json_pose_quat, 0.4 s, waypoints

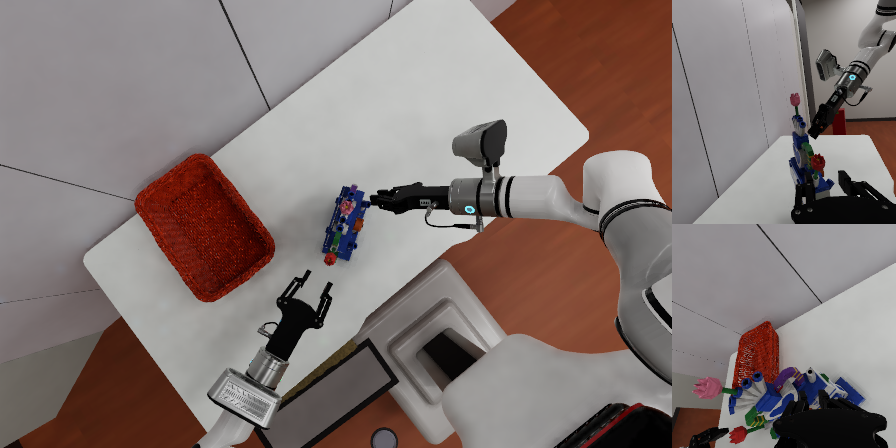R 415 -47 230, 55 52 -65, 1 -78 -62, 18. L 365 138 233, 38 -92 -11, -92 -37 -10, 36. Camera 381 80 825, 8 -6 -100, -61 -79 0
{"right": {"position": [0.415, -0.047, 0.230], "rotation": [0.316, -0.904, 0.090, -0.274], "gripper": 0.018}, "left": {"position": [0.365, 0.138, 0.233], "rotation": [0.342, 0.599, -0.445, 0.572], "gripper": 0.036}}

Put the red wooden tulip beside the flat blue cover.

{"right": {"position": [0.407, -0.049, 0.222], "rotation": [0.357, -0.876, 0.227, -0.233], "gripper": 0.017}, "left": {"position": [0.364, 0.138, 0.233], "rotation": [0.342, 0.599, -0.444, 0.572], "gripper": 0.038}}
